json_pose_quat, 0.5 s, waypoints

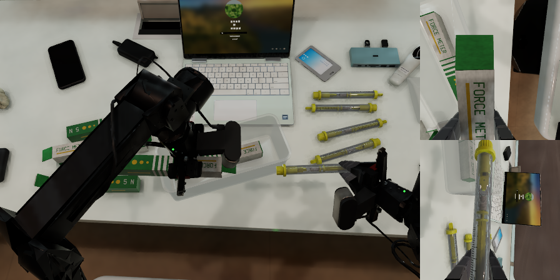R 299 -201 139, 69 60 -41, 46 7 88, 17. L 285 96 180, -1 -16 -99, -100 -1 2, 32. Camera 3 4 850, 45 9 -89, 5 -100 -7
{"right": {"position": [0.299, -0.201, 0.139], "rotation": [0.159, 0.441, 0.715, 0.519], "gripper": 0.017}, "left": {"position": [0.285, 0.096, 0.180], "rotation": [0.062, 0.709, -0.700, 0.052], "gripper": 0.032}}

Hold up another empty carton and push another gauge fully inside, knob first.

{"right": {"position": [0.287, -0.147, 0.165], "rotation": [0.299, 0.340, 0.649, 0.612], "gripper": 0.004}, "left": {"rotation": [0.063, 0.710, -0.699, 0.052], "gripper": 0.027}}
